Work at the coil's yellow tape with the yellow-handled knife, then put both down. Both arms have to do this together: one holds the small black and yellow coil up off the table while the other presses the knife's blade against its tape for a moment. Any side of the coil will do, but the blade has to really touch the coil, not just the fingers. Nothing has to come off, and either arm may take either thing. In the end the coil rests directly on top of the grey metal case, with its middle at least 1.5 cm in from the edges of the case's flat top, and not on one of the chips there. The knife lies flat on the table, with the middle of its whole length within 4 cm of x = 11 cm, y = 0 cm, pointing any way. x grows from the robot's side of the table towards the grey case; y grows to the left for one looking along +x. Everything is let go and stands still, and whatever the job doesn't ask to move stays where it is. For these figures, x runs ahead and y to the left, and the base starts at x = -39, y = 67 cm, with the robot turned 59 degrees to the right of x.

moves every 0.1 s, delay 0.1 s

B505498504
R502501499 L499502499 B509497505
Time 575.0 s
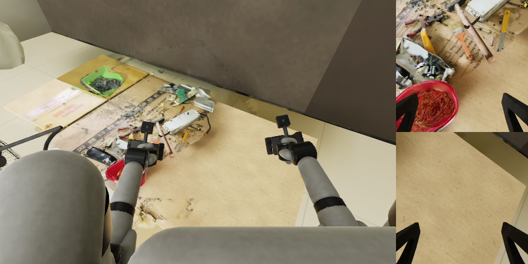C547 R585657385513564576597476503089e574606267 L447663382490568572598518497089e455607266

R502501499 L499502499 B514495506
R502501499 B517494507
B518493507
B519493507
B519493507
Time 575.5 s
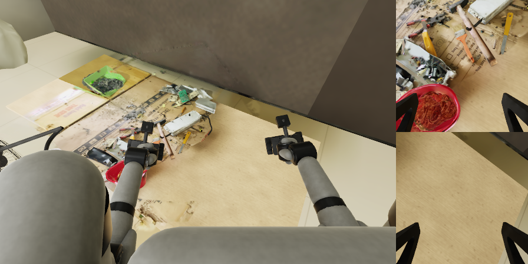C547 R585657385513564576597476503089e574606267 L447663382490568572598518497089e455607266

B519493507
B519493507
B518493507
B518493507
B518493507
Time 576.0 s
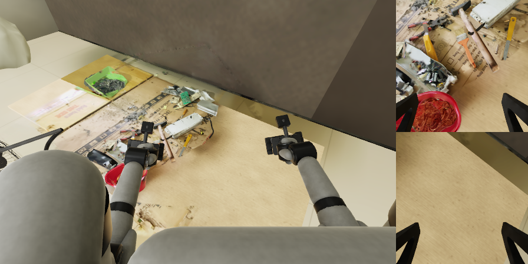C547 R585657385513564576597476503089e574606267 L447663382490568572598518497089e455607266

B518493507
B519493507
B519493507
B519493507
B519493507
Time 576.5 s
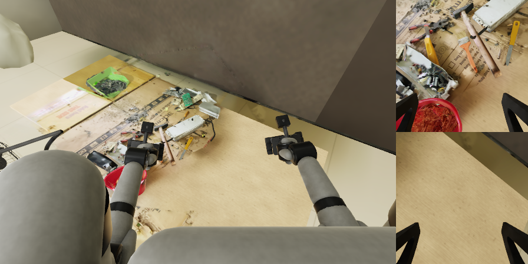C547 R585657385513564576597476503089e574606267 L447663381490568572598518497089e455607266

B518493508
B518493507
B518493507
B518493507
B519493507
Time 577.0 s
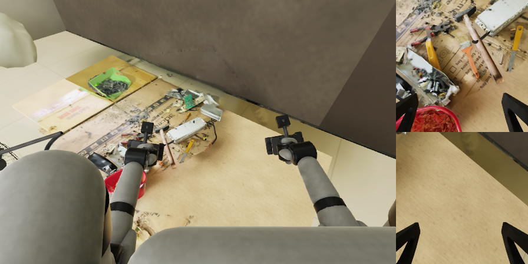C547 R585657385513564576597476503089e574606267 L447663381490568572598518497089e455607266

B519493507
B519493507
B518493507
B518493507
B518493507
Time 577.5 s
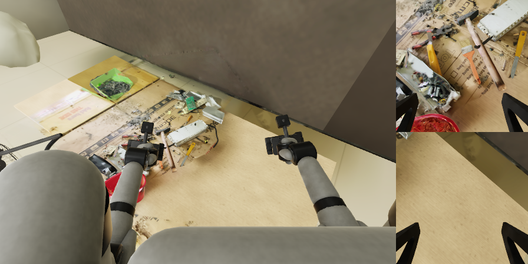C547 R585657385513564576597476503089e574606267 L447663381490568572598518497089e455607266

B518493507
B519493508
B519493507
B519493507
B518493507
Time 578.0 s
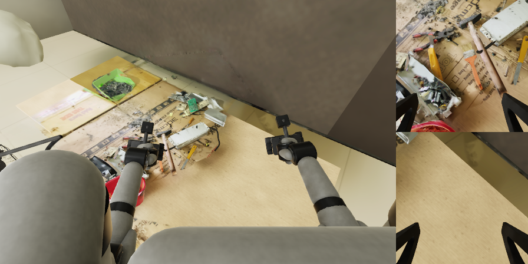C547 R585657385513564576597476503089e574606267 L447663381490568572598518497089e455607266

B518493507
B518493507
B518493507
B519493507
B519493507
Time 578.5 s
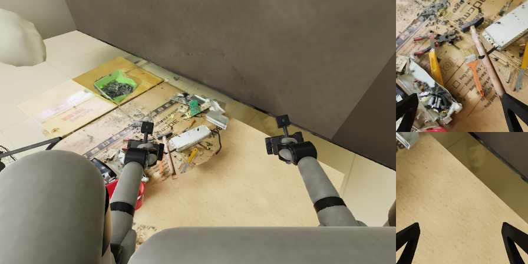C547 R585657385513564576597476503089e574606267 L447663381490568572598518497089e455607266

B519493507
B519493507
B518493507
B518493507
B518493507
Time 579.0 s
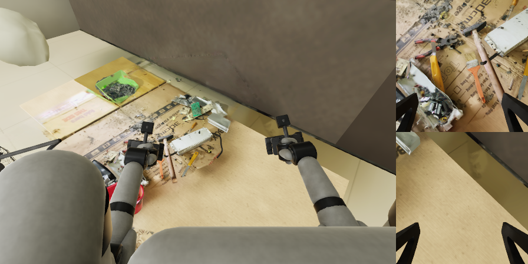C547 R585657385513564576597476503089e574606267 L447663381490568572598518497089e455607266

B518493507
B518493507
B518493508
B518493507
B519493507
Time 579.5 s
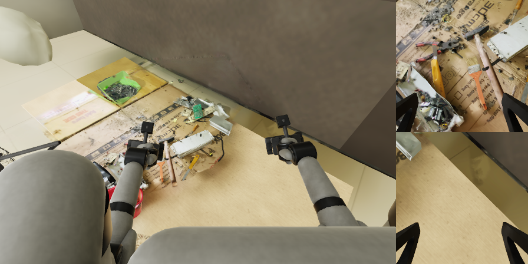C547 R585657385513564576597476503089e574606267 L447663381490568572598518497089e455607266

B519493507
B519493507
B518493507
B518493507
B518493507
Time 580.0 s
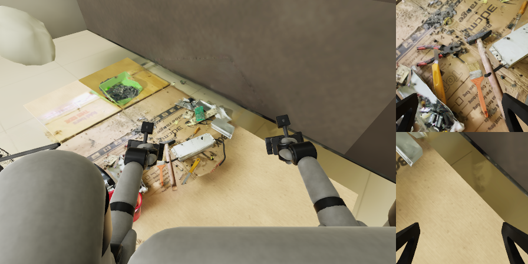C547 R585657385513564576597476503089e574606267 L447663381490568572598518497089e455607266

B518493507
B518493507
B518493507
B518493507
B519493507
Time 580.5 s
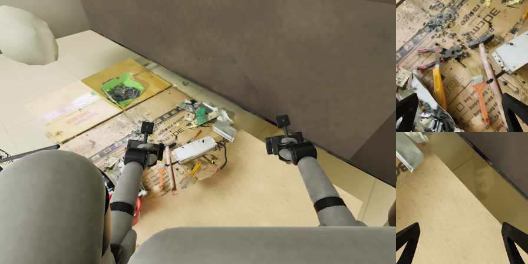C547 R585657385513564576597476503089e574606267 L447663381490568572598518497089e455607266

B519493507
B519493507
B519492507
B518492507
B518492507
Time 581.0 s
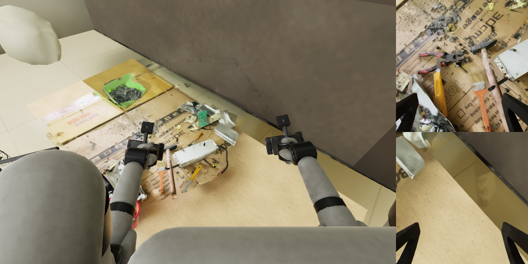C547 R585657385513564576597476503089e574606267 L447663381490568572598518497089e455607266

B518493507
B518493507
B518493507
B518493507
B518493507
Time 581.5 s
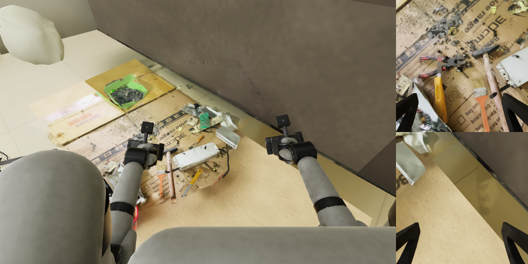C547 R585657385513564576597476503089e574606267 L447663381490568572598518497089e455607266

B518493507
B518493507
B519493507
B519493508
B519492507
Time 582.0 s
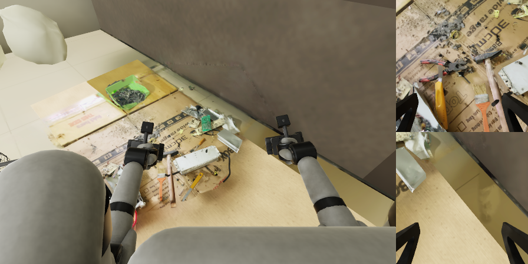C547 R585657385513564576597476503089e574606267 L447663381490568572598518497089e455607266

B518492507
B518492507
B518493507
B518493507
B518493507
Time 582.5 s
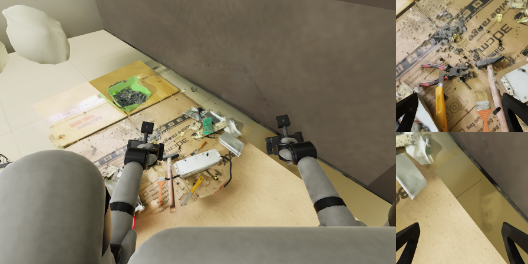C547 R585657385513564576597476503089e574606267 L447663381490568572598518497089e455607266

B518493507
B518493507
B518493507
B518493507
B518492507
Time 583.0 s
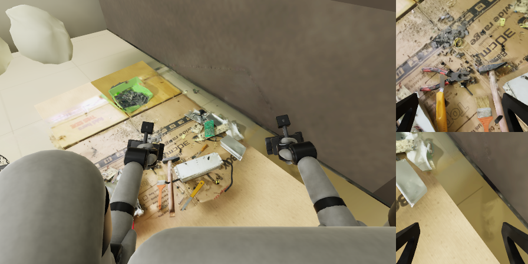C547 R585657385513564576597476503089e574606267 L447663381490568572598518497089e455607266

B519492507
B519492507
B519493507
B518493507
B518493507
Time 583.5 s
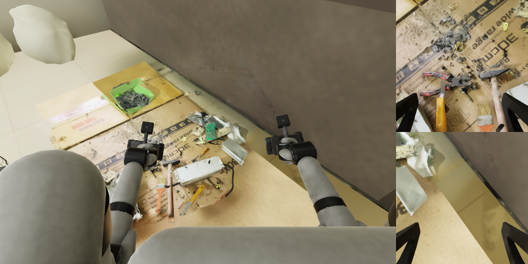C547 R585657385513564576597476503089e574606267 L447663381490568572598518497089e455607266

B518493508
B518493507
B518493507
B518492507
B518492507
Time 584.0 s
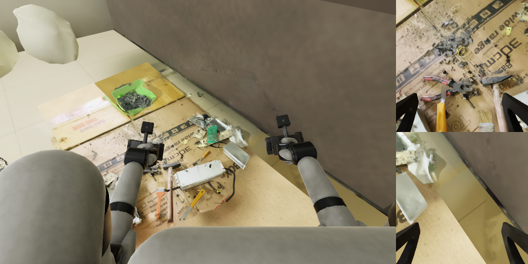C547 R585657385513564576597476503089e574606267 L447663381490568572598518497089e455607266

B518492507
B518493507
B518493507
B518493507
B518493507
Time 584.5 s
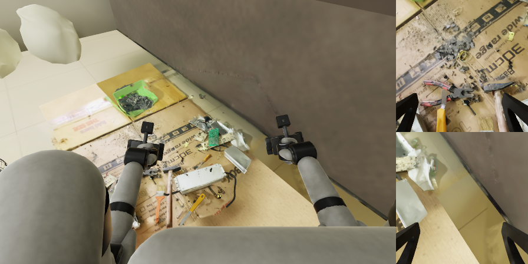C547 R585657385513564576597476503089e574606267 L447663381490568572598518497089e455607266

B518493507
B519493507
B519493507
B519493507
B519493507
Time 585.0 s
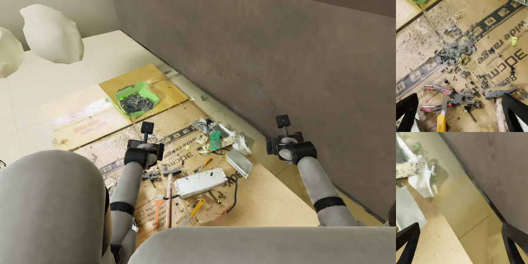C547 R585657385513564576597476503089e574606267 L447663381490568572598518497089e455607266

B518493508
B518493507
B518494507
B518494507
B514495505
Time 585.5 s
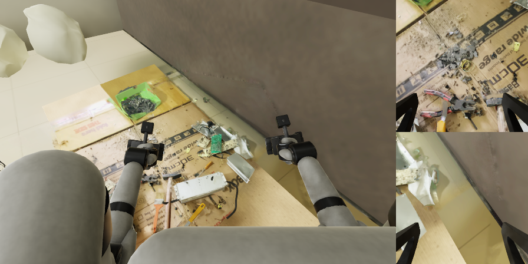C547 R585657385513564576597476503089e574606266 L447663381490568572598518497089e455607265

B509497503
B505499501
hold
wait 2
R500503495498496499500 L498511498492498498500
R501506491495492497500 L496522496485496495500
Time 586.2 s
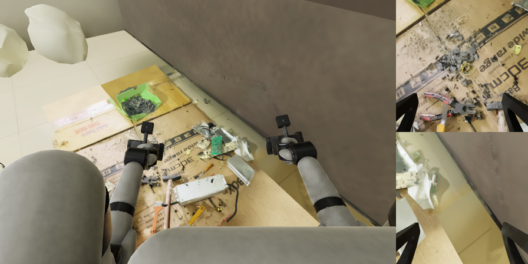C547 R585657385513564576597476504089e575606266 L447664381489570571598518497089e455606267

R502508488494490496500 L496525497482495493492
R501509487494491496500 L496519501484495493492
R501508487494491496494 L497520500483495493491
R500510487494490496494 L498521499483495493500
R502510486494490496494 L496517502486495495493
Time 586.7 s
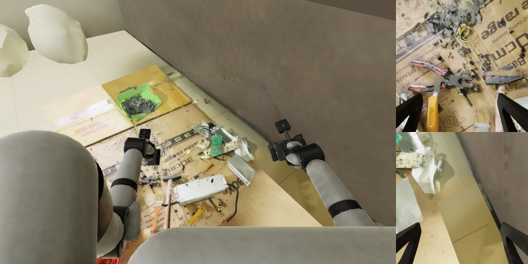C547 R586660380506570571594472521085e582603264 L443679377492590543600507502078e457598282

R502506492496494498500 L502507505491497496500
R501504493496494498500 L508504504493498495500
R498503495497496499500 L510502508494499496500e519497521
R500507493497494498500 L509513499493500497494e517517511
R500511494498496499500 L508517497493500497493e514522508
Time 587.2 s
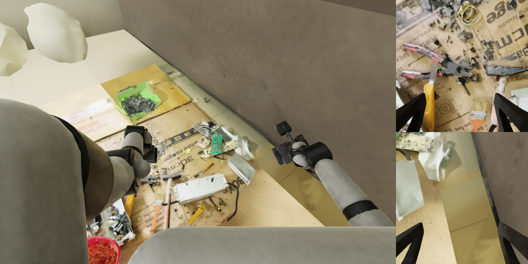C547 R586658376501575566589469533081e589600262 L441680377495596528600503507071e462581300

R502510496 L510516500493499497500
R499512494497496499500 L512517498493500497500
R499511494497496499500 L504512503495500498500
R503509497 L500510505495499499500
R499508497498496499495 L508516499494503500489
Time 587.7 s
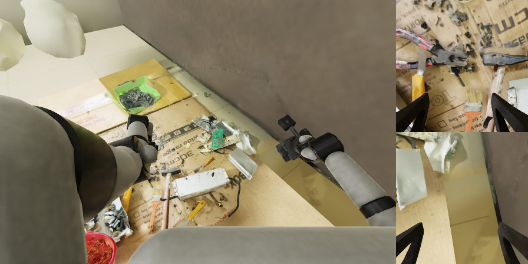C547 R586649373500578563586469539081e596596260 L445675373499599515600500508066e466577303

R500506498498496500495 L506514500494503500489
R503505499 L502511501495501500494
R501508497498497499500 L508518496493503500500
R499508497499497499500 L507516498493502500500
R502508497499498499500 L506516497493501499500
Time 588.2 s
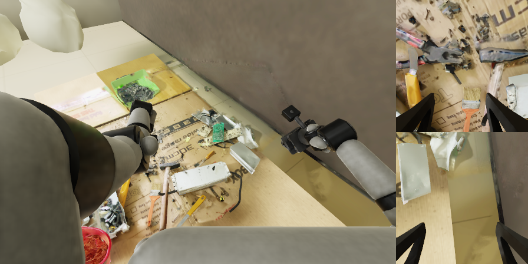C547 R586638371497579561584469544076e600591260 L447667373499600507600500504054e466573305

R500508496498496499500 L518513500496499499500
R501509494497494498500 L532509502498497500500
R502508493496494497500 L542506504501496500500
R500505495497496499500 L527503502
R498503496498495499500 L526505492501499499500
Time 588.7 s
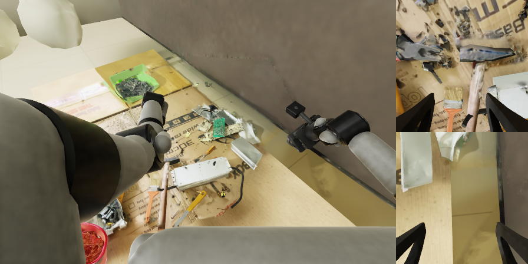C547 R588632368496582556580468551076e606585260 L459661373500600502600500507054e473575305

R498505494497494499500 L528505486501499500500e525543474
R499506492496493498500 L540507485502499499500e530536474
R499506491496492497494 L538507484500508498500
R500507490495491497494 L529504485500515499500
R500508489495490497494 L517505484499516501500
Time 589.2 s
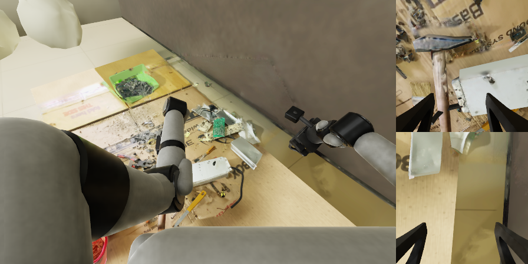C547 R588635364493586550573470562072e610580260 L475662368501600504600499499054e482590294

R502507489495490496500 L519503485499517501500
R502508489494490496500 L529506484499518498500
R502508489494490496500 L519504485500517500500
R504507490495491496495 L514504485499516501500
R504508489495491496495 L517505485499516501500
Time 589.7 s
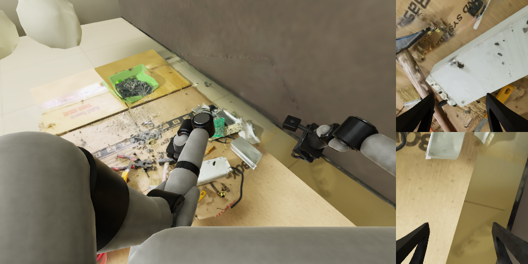C547 R587638359490591541560473575068e614573259 L486662362501600504595500470054e482598286

R504509488494491496495 L517503487500517501495
R503509488494491496500 L518502487500517501495
R503508490495491496500 L517503487500517501500
R503508490495490497500 L519503488500518501500
R504508489494490497500 L520503488500518500500
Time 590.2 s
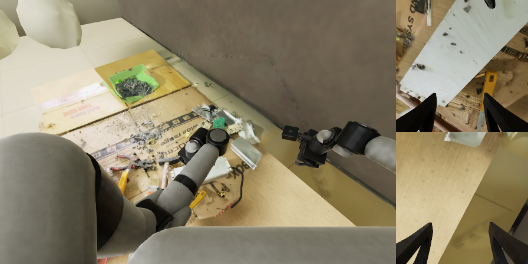C547 R588642353490595529544478587061e616566260 L497664354501600502579500439050e475601281

R504508488494491496500 L521502487500518500500
R503508489494491496493 L521502487500518500500
R502509489494491496493 L521503486499518500500
R503508489495491496495 L521503486499518500500e489498500
R502508489495490497500 L522503486499518500500e489497502
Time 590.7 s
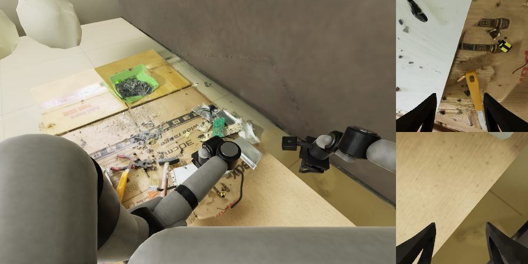C547 R589646347492598519529484594054e617563260 L507664348500600502558501419050e471602278

R504509488494490496500 L519501490500518501495
R504509488494491496500 L519499494502518500495
R502508488494491497495 L519503492501518500500
R503508489494491497495 L516508491500518500500e492496504
R503507491496493497495 L510514493500513500495e494496505
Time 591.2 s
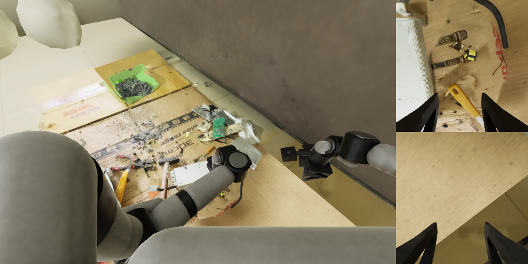C547 R590650341496600507511494599050e617561260 L519666340501600500526499403045e468601278

R502505494497496498500 L501516499501508501495
R501503496498497499500 L498516501500504501500
R501503498498497499500 L500514499499503500500
R500503497498497499500 L501512498500503500500
R500503497 L504509499
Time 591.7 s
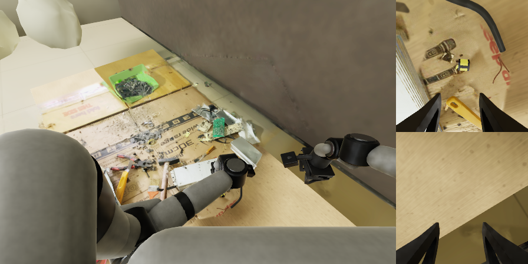C547 R591652338498600503504497600046e617561261 L520672340499600500514500401040e467601278

R499503498499498499500 L503508499500502499500e501499503
R499503498 L503509499e500499504
R499503497499498500500 L502509500500503500500
R499502498 L501506501
R499502499 L502502501
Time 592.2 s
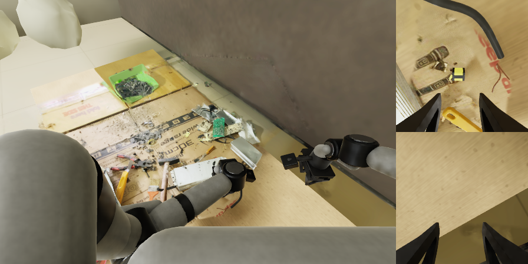C547 R591652337499600502502498600046e617561261 L521677338500600499509499400040e468601278

R499502499 L502501501
R499502498 L502501500
R499502498 L502501500
R499502499 L502501501
R499502499
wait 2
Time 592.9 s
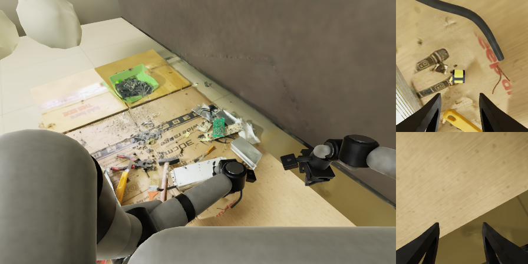C547 R591653337499600501501499600046e617561261 L522677338500600499509499400040e468601278

hold
L502507501500501500495
L504512501500501500495
L504512502500501500494
L505510500
L503507500
L502506500
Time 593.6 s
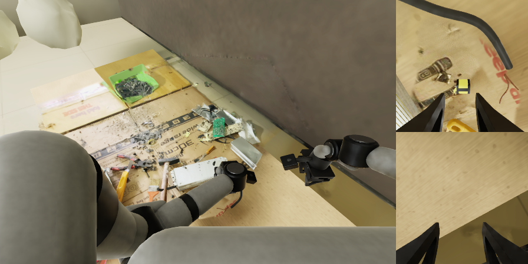C547 R591653337499600501501499600046e617561261 L523681340500600500507500400032e471601278

L501508500
L500510499
L500510498
L500506499
L501503499499500500495
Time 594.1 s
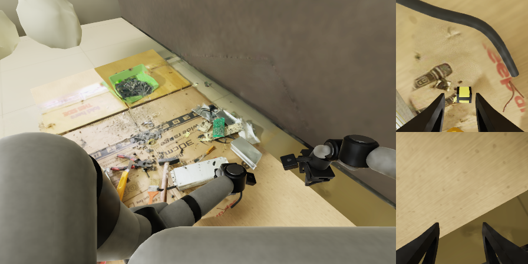C547 R591653337499600501501499600046e617561261 L523684340500600500507500400032e473602278

L501501500500500500495
L500501500500500500492
L499501500500500500492
L499501500500500500492
L499501500500500500492
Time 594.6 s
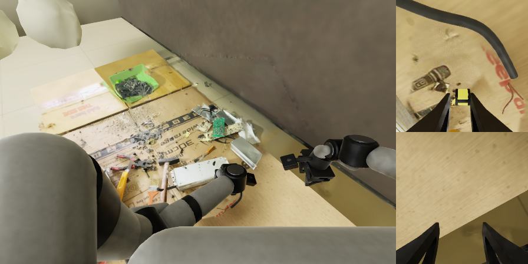C547 R591653337499600501501499600046e617561261 L524684340500600500507500400020e473602278

L500501500500500500492
L500501501500500500494
L500501501500500500494
L499501500500500500495
L499502500500500500506
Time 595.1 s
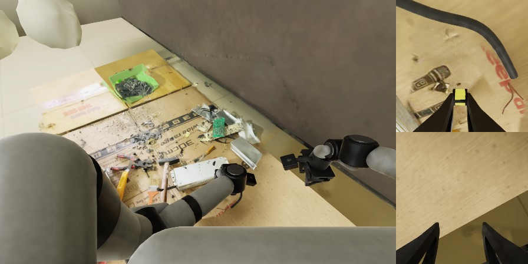C547 R591653337499600501501499600046e617561261 L524684340500600500506500400014e473602278

hold
hold
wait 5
L497486500501498497500
L493472500503496494500
L489468498503495494500
